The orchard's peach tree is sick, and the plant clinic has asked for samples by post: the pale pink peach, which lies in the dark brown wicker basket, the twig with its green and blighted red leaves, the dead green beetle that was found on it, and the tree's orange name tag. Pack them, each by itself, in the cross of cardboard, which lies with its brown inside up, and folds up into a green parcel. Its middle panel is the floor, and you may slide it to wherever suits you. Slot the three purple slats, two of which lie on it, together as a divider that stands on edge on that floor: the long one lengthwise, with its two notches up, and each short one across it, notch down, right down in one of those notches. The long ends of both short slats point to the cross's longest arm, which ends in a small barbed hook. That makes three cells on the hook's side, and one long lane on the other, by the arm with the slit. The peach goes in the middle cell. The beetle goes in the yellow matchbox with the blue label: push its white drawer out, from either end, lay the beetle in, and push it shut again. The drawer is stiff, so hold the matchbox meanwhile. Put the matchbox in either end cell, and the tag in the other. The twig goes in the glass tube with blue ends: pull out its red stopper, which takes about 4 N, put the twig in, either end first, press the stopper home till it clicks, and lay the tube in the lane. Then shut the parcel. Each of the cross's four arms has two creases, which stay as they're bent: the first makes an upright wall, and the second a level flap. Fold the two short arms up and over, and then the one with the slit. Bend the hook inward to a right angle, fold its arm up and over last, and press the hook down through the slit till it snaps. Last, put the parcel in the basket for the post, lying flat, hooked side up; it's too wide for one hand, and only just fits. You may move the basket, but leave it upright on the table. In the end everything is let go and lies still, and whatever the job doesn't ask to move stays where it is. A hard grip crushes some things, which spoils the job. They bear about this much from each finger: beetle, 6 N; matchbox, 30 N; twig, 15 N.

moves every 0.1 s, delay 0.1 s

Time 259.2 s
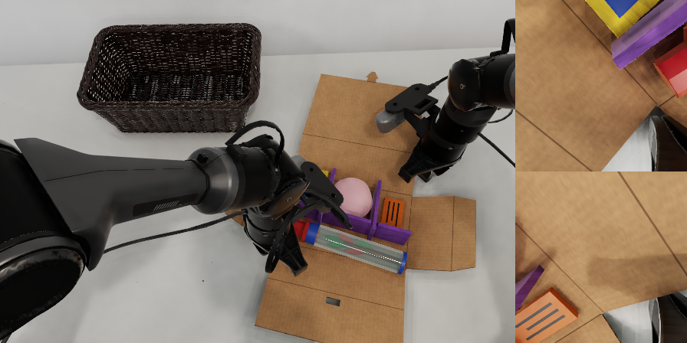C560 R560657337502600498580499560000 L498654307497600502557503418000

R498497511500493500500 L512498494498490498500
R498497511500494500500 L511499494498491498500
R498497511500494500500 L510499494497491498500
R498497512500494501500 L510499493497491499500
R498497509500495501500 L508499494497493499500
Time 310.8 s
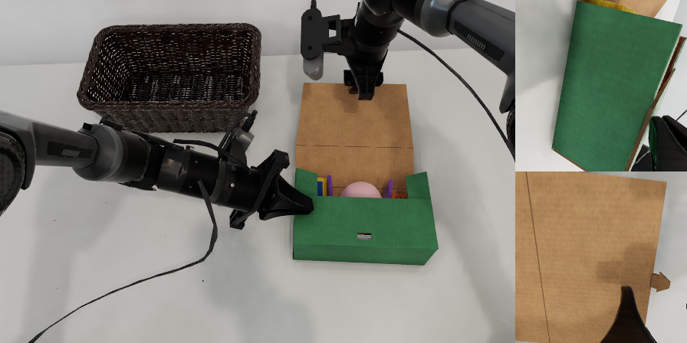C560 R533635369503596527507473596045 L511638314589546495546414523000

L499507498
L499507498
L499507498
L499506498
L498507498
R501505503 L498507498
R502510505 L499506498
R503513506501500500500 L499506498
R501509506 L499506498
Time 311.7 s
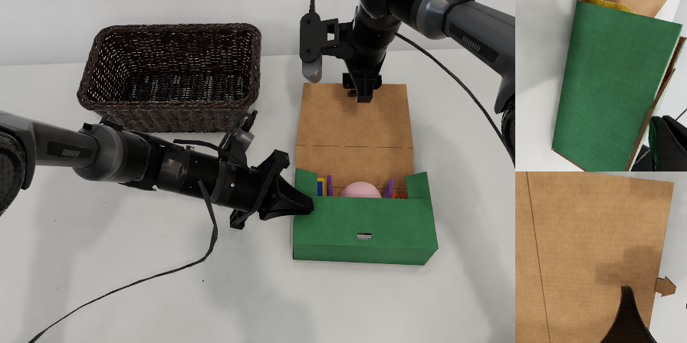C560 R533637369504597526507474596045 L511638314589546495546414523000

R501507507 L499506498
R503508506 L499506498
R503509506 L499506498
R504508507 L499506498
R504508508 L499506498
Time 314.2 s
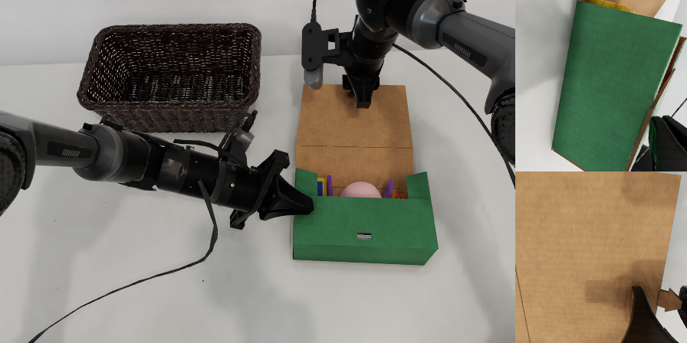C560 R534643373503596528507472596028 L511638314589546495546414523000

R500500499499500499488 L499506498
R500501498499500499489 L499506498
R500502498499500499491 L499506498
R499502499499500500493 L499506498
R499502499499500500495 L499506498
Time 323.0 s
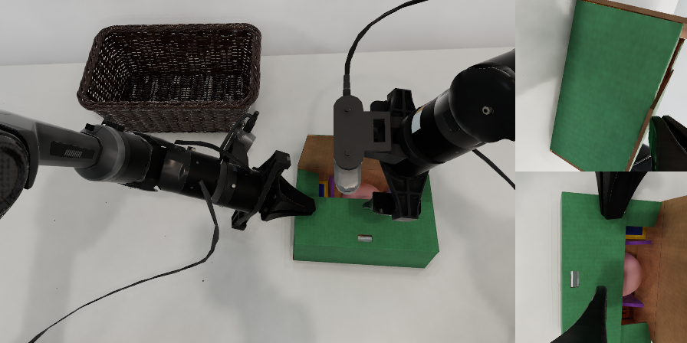C560 R530622316482595524507477597081 L512638314589545494545414523000

R503523470489504482500 L497499500
R503523474488503486500 L496493499
R502521477488501491500 L495487499
R502520479489500495500 L494480500
R502520480489500497500 L488480501
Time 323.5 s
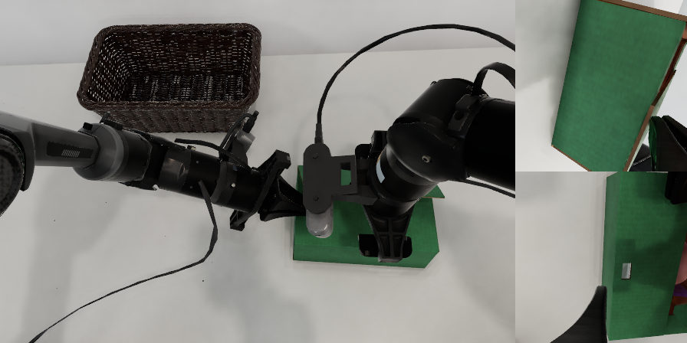C560 R530628305500599513507487599081 L511638314587548494548416525000

R502521479489500498500 L483481502
R502521480489500498500 L482480503502500497500
R502516484492500498500 L488480504502500496500
R502512489494500498500 L492478503502500495500
R503509492496500499500 L494476503502501494500
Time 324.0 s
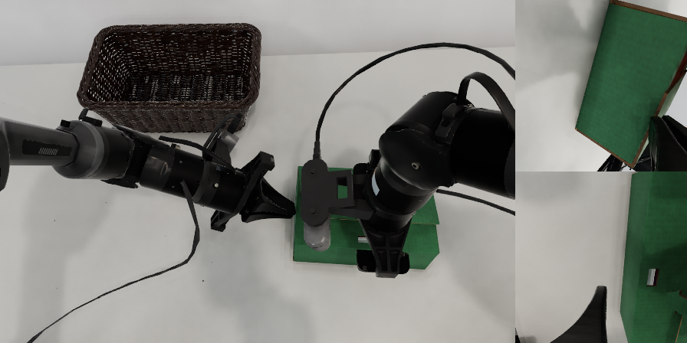C560 R530633301501600505508495600081 L505639313585552493552419525000

R503509492496499499500 L494475502502501494500
R502509493496499498500 L494475502502501494500
R501507494497499499500 L494475502502501494500
R502506495 L494475502502500494500
R502504496 L496476502502500494500
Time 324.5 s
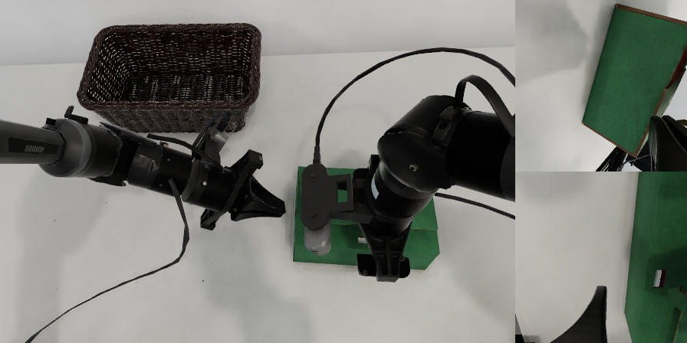C560 R530634299502600502508498600081 L501638313585552493552419525000

R500503499 L499477502502501494500
R499501501 L501477502502501495500
L502477502503501495500
L502477503503501494500
L503477503503500494500
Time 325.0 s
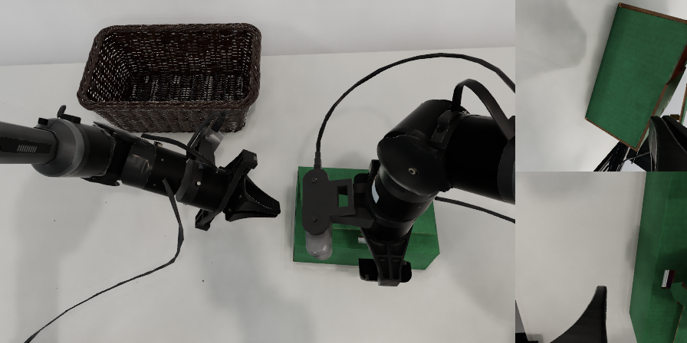C560 R531635298502600501507499600081 L500637313585552493552419525000

L502482503502500495500
L502488502501500497500
L501493503
L501496503
L501498502
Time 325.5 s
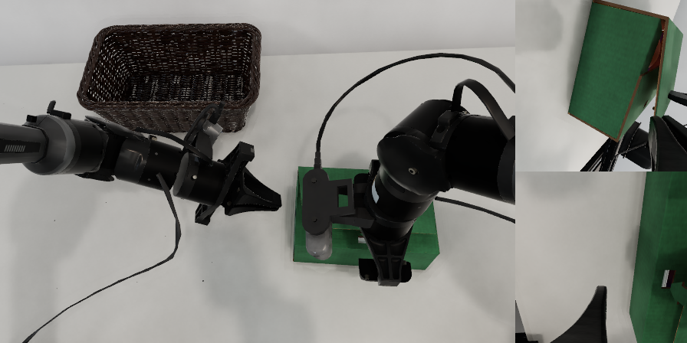C560 R531635298502600501507499600081 L500633313587549493549416524000

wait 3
R500503500
R500507501
R500510500
R500511499
R500510498
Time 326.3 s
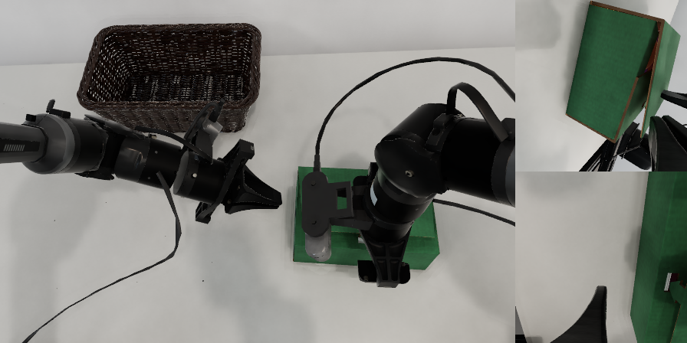C560 R531637298503600500507500600081 L500632314587548494548416524000

R500510498
R500508498
R500508498
R500509498
R500510498
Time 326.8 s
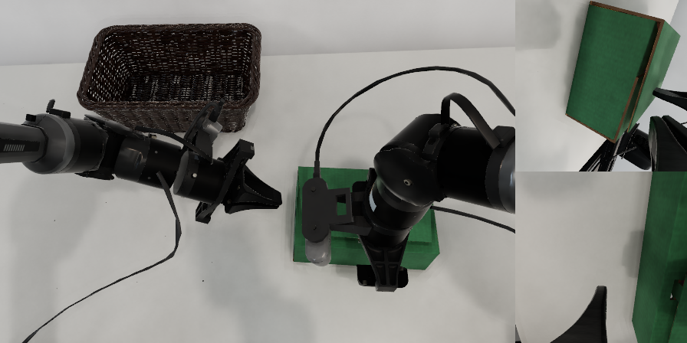C560 R531639298502600501507499600081 L500632314587548494548416524000

R500507498
R500505499
R500506499
R500506499
R501505498
R500505498
R500506499
R501506499
R500505499
R500505499
R501506498
R501506499
R500506499
R500494499 L488496509502500504512
R501483498 L477492518504500507512
R501473498 L468490524505500510508
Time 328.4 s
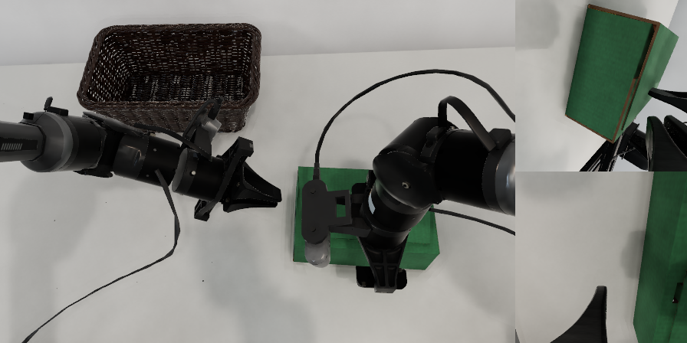C560 R531640298503600500507499600081 L499631315587549494549416523008

R500474505500505500494 L464491525505501512507
R498480511501510501495 L464491524505501513506
R499487514502514502500 L464491522505501513500
R500491516502516502500 L464492521504501512507
R501494517501517501500 L464492521504502512507
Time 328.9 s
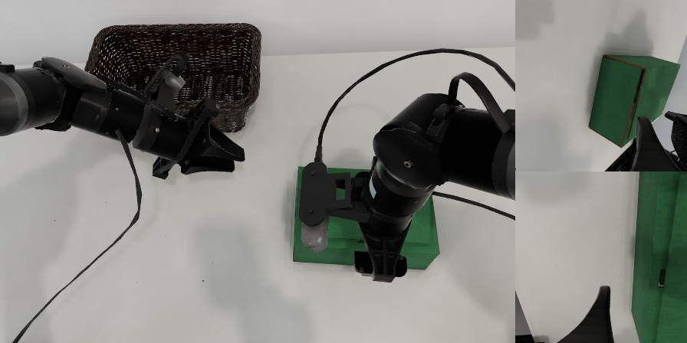C560 R530634300503600500515500599076 L485626328578562500562423516020

R501496517501518501500 L464492522504502512500
R501497517501518500500 L464493522504501512506
R501497517501518501500 L463495522504501512506
R501497518501518501500 L463497523504501512500
R502497519501517501494 L462500523504501513507
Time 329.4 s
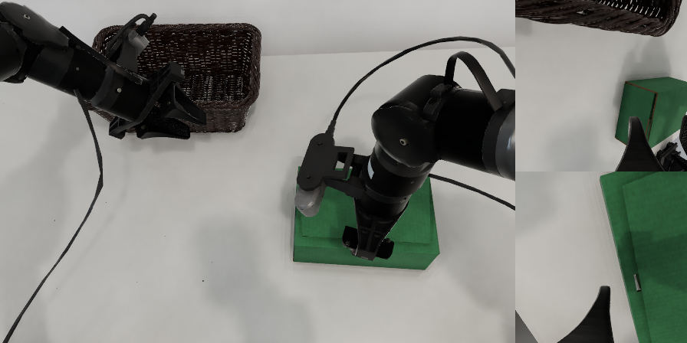C560 R530634305503600499538500593076 L471620339568573506573432509030

R502496519501517500494 L462503523503501513506
R502496518501518500500 L462504523503500513500
R502496518501518500500 L462505524503500512507
R502497518501518501500 L461505524503500512506
R502496518501517501500 L461506525503501513500
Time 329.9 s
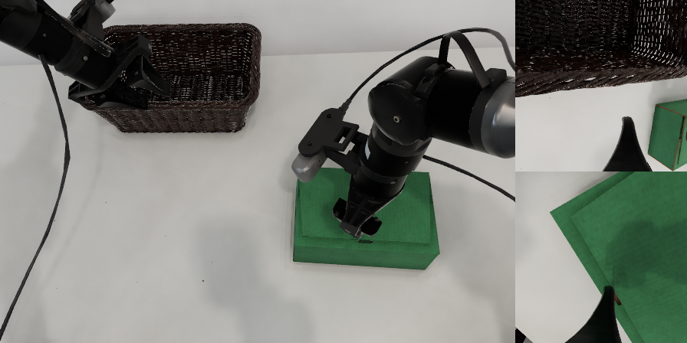C560 R530635311502600498558500582070 L457618350555583513583444504041

R502496518502517501500 L461507525503500513507
R502496518502518500500 L461509525503500513507
R502496518501518500500 L461510525503500513500
R503496519501518500500 L461510525503500513506
R503496519501517500500 L461511525504500512506
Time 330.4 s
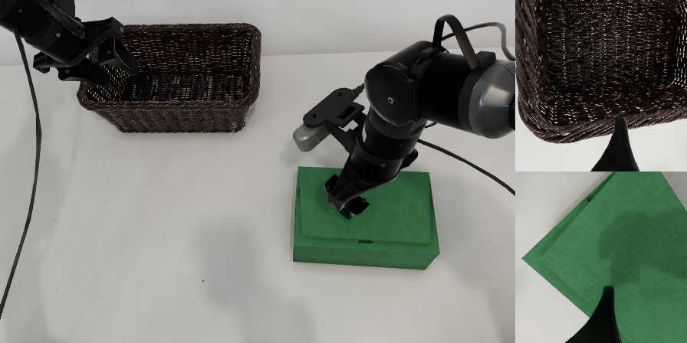C560 R530635317502600498575500566070 L442618361541589519591459499050

R503496519502517500500 L461511525504500512500
R503496519502517500494 L461511525504500513506
R504496519502518500494 L460511526504501513506
R504496519501517500500 L460511527504501513500
R505496521501520500500 L472510517503501509500
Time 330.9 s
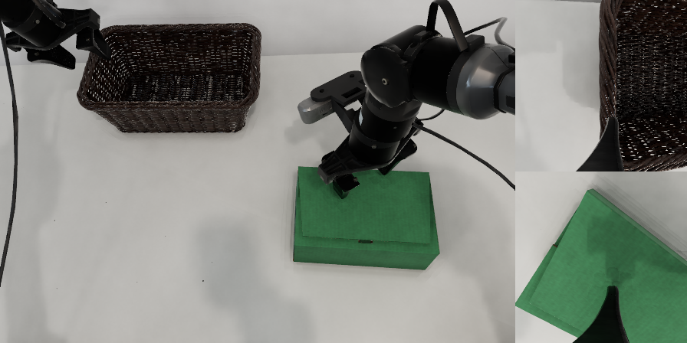C560 R530636324501600497588500547065 L428621372526593526596473497060

R505496524502522500500 L484509507500500506500
R504496525502525500500 L493507502499500503500
R504496526502525500500 L495505502
R505495526501525500500 L497505501
R506495526501525500500 L497506500
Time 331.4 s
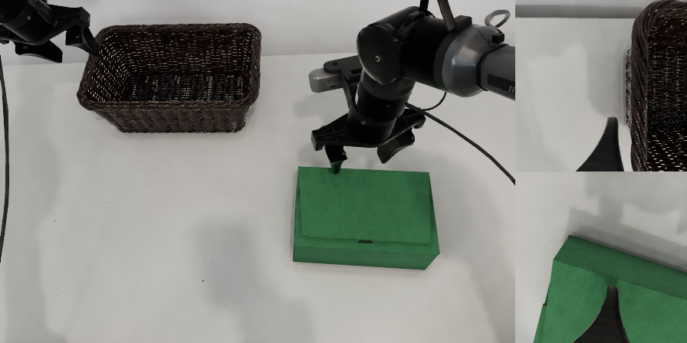C560 R530637332500600497598501518065 L423622375521594527598479497060

R506502522502521499500 L498505499
R505508517502517499500 L498503500
R505507512502511499500
R504506510502506500500
R503505510504503500500
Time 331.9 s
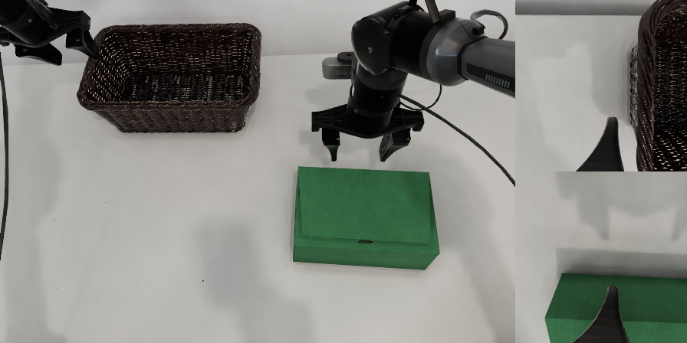C560 R531641337501600494600499494065 L422623375520594526598480497060

R502505510504501500500
R503505508503501500500
R504506506
R504506505
R504506505
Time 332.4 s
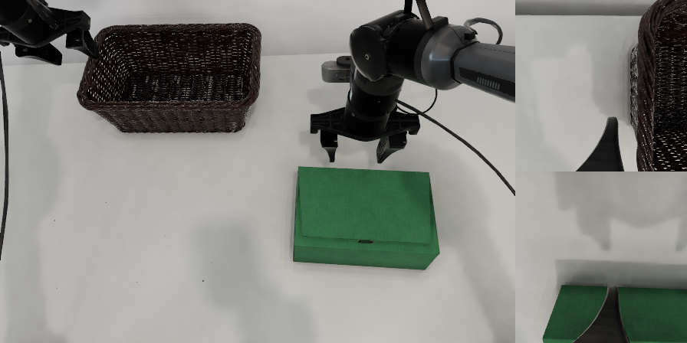C560 R531644338500600495600500494065 L422623375520594526598480497060

R504505505
R504501505
R503499505
R503497505
R504497505
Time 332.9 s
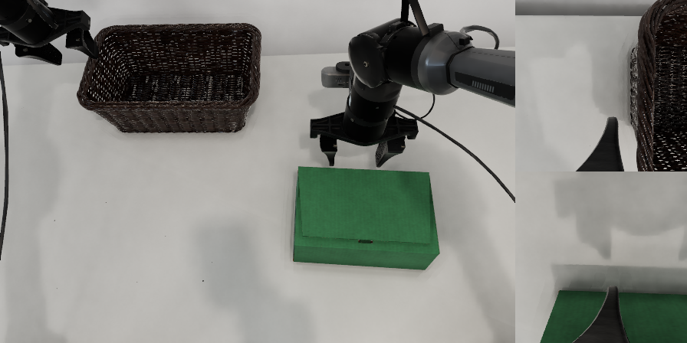C560 R531647338500600495600500494065 L422623375520594526598480497060

R504497505
R504497505
R503497504
R502497503
R501497502
R500497501
R500497501
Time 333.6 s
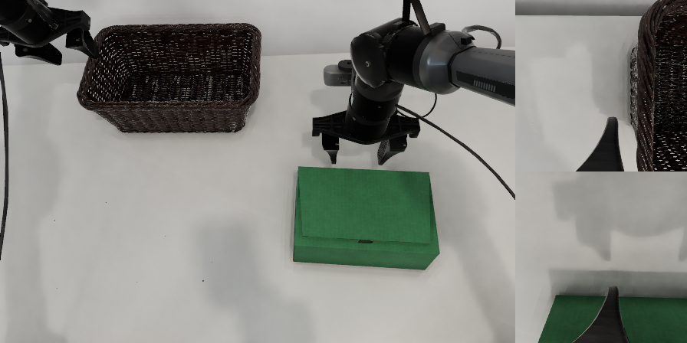C560 R532647339501600497600499493065 L422623375520594526598480497060

R500498501
R500498501
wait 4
R499500492 L502508502
R499500485 L503516504
R498501478 L504521506
R497501477 L505523507
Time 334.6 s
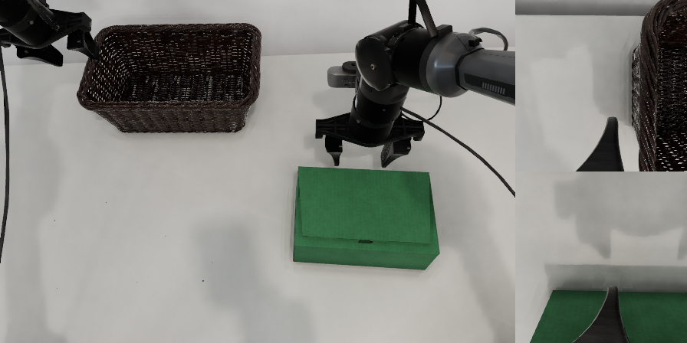C560 R533646337501600497600499492065 L422625376520594526598480497060

R495501478 L505520506
R496501481 L505516505
R496502482 L504512504
R497504483 L504510504
R498505483 L504510503
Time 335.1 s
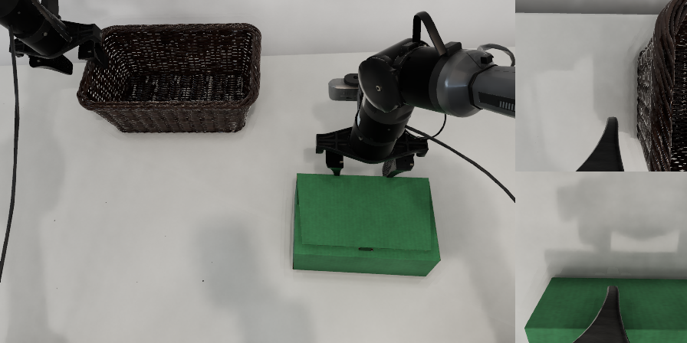C560 R532645331500600500600500492065 L423631378520594526598480498060

R498505483497499499500 L504510503
R498505483497499499500 L504509503
R498505483497499499500 L504509503
R498505485497500499500 L504507502
R499506488497500499500 L503505502
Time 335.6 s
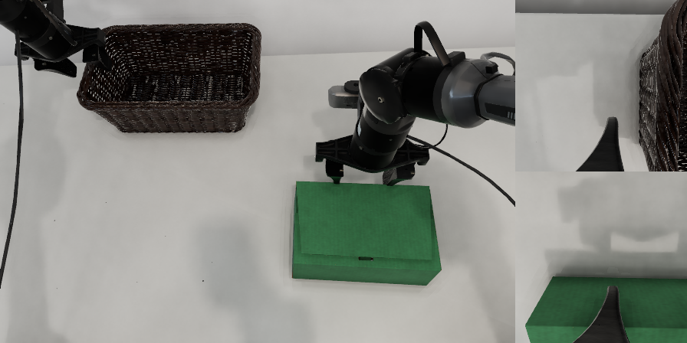C560 R532645327499600500600501492065 L423633378520595526598480498060

R499505490497500499500 L503504502
R499505491497499499500 L503504501
R499505492497499499500 L503503501
R499505492497499499500 L503503501
R499504493497500499500 L503502501
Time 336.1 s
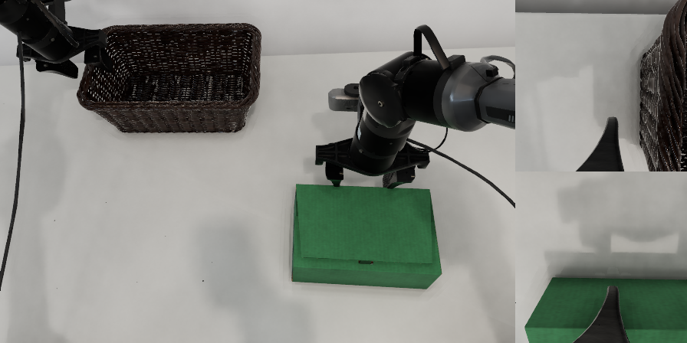C560 R532645326499600500600501492065 L424634379520595526598480498060

R499504494 L502501501
R500503496
R501503497
R501502498
R501502498
R501502498
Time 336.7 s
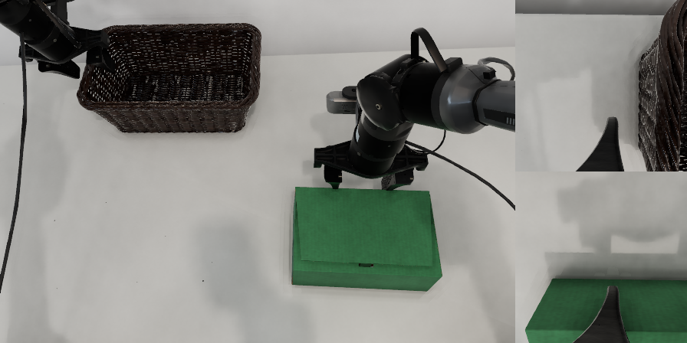C560 R531645326500600500600500493065 L424635379520594526598480497060

R500502499
hold
hold
hold
hold
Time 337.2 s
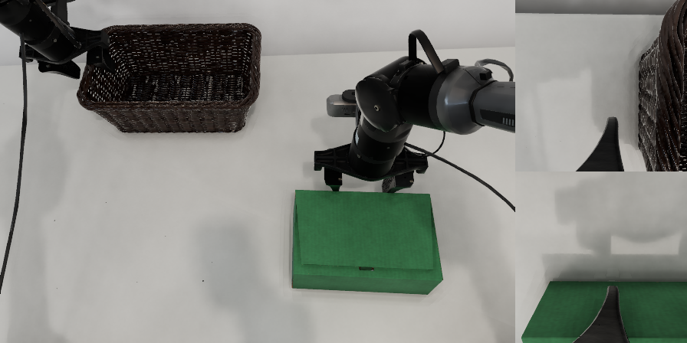C560 R532646325500600498600499492065 L424635379520594526598480497060

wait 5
R499499491 L500500500501500500494
R499499484 L500500500501500500494
R499499479 L500500500500500500488
R499498486 L500498499500501500488
R498498490 L500498500500501500488
R498498491 L499498500500501500488
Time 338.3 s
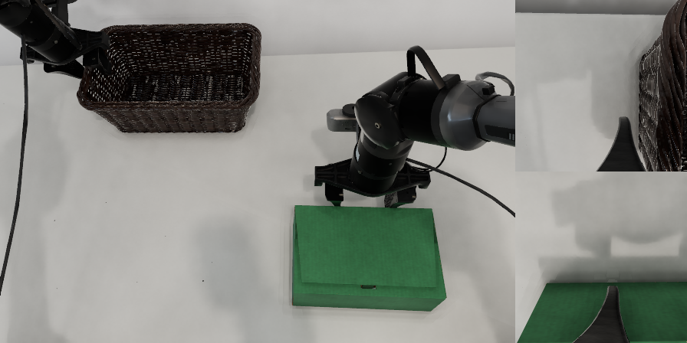C560 R532647319502600496600498492065 L424635379520594526598480497042

R498498490 L499498499500500500488
R499497491 L499499499500500500488
R499497492 L499499499500500500488
R499497492 L499499499500500500488
R499498492 L500499499500500500489
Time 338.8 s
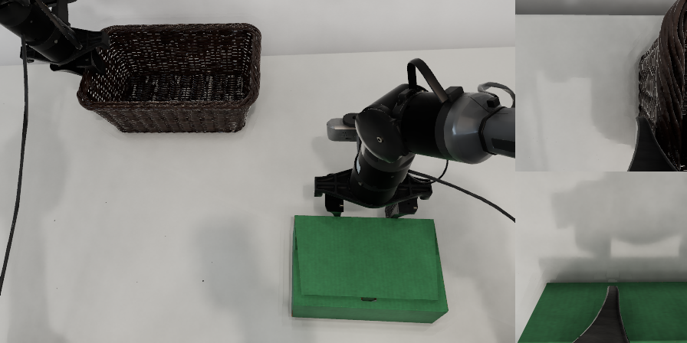C560 R531647315502600496600498492065 L424635379520594527598480497018

R499498495 L500499499500500500491
R499498498 L500499499500500500494
R499497500 L499499499500500500495
R499497500 L500499500500500500504
R499497500 L500499500
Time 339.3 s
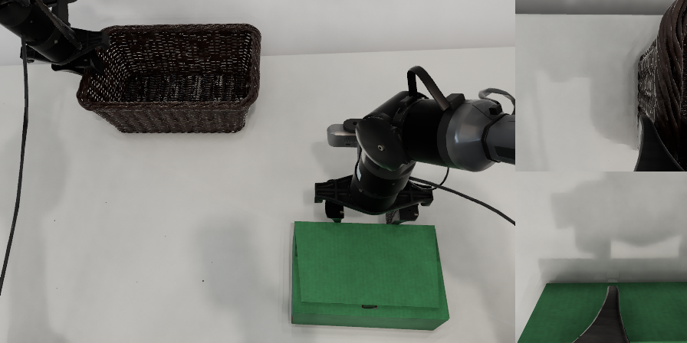C560 R531647313502600496600498492065 L424635379520594527598480497016

R499498501
R499498502
R499498502
R499499502
R499499502
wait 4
R500494508 L511500490
R501488516 L522499480500499500500
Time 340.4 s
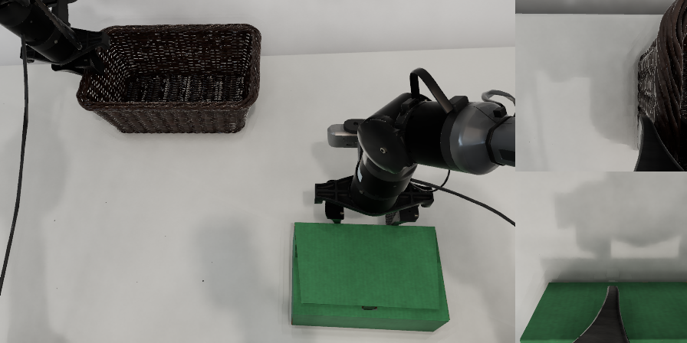C560 R531646313501600497600499492065 L425635378521594526598480497016

R500489513 L520499484
R503481507 L524499485
R504473500 L526499483502497500500
R504476499 L519499488502497500500
R510483490500499503500 L522499487502497500500
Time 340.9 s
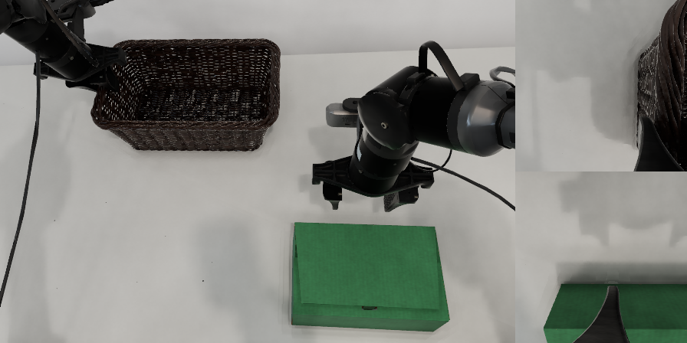C560 R530639316500600499600500492065 L433635368521595524598479497016

R515489482500499507500 L525499483503497500500
R513494484500499506500 L520499488503498500500
R514501480501499509500 L520500489
R518507475502499512500 L520499489503498501500
R520509472502499513500 L520500488502498501500
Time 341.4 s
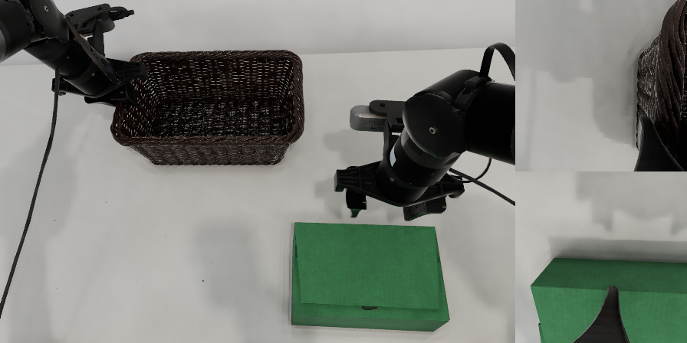C560 R536635309492600500599508494065 L442635361521595525598479499016

R520510471503499514500 L522500486502498500500
R520509470504499515500 L523500485502498500500
R519509472504499514500 L522500486503498500500
R519508472504498514500 L522500486503498500500
R523513465501498513500 L523500485503498500500
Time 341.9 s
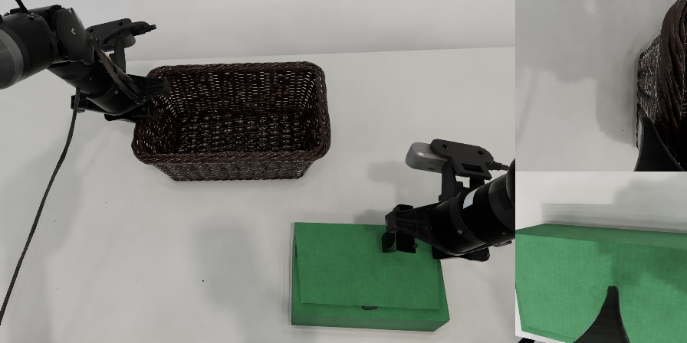C560 R544637298471595507595530495064 L451635352520595525598479501016

R523516461499497512500 L522499486503498501500
R511508475500497509500 L523500485
R502502489500498505500 L523500486502499500500
R499499496 L521500487
R499500497 L514500493
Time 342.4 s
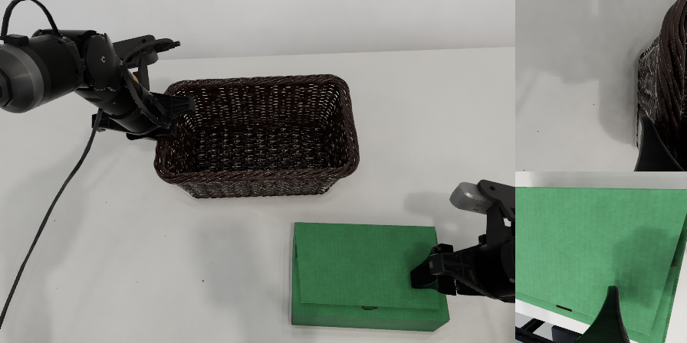C560 R551641289460591508591540497064 L460635344519595525598480503016

R499500497 L512500495503499500500
R499500497 L511500497503498500500
R499500497 L512500497503499500500
R499500498 L511500498
L509501498
